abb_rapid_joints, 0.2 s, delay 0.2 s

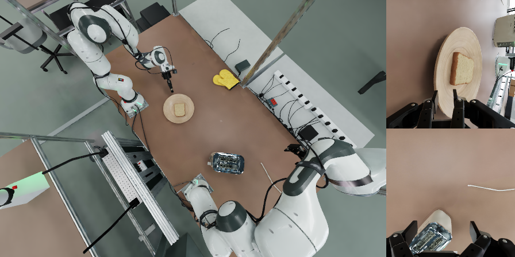R joints -2 6 -4 -88 0 90 -2, 572 -581 432, -5 0 -100, -7 -100 0, 89. L joints 45 14 -45 -149 -49 126 59, 336 352 88, -26 -73 -63, -19 -60 78, 30. Camera 160 -191 1094, 11 13 -99, 79 -62 1
T_ROB_R: MoveAbsJ [-1.6,5.5,-4.2,-87.7,0.4,90.0,-1.6], vmax, fine, tool0;
T_ROB_R: g_MoveTo 88.6;
T_ROB_L: MoveAbsJ [45.1,14.0,-44.7,-148.7,-49.1,126.3,58.7], vmax, fine, tool0;
T_ROB_L: g_MoveTo 30.0;

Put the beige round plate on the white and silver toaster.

T_ROB_L: MoveAbsJ [46.5,23.1,-41.1,-144.7,-45.8,124.7,62.4], vmax, fine, tool0;
T_ROB_L: g_MoveTo 29.5;
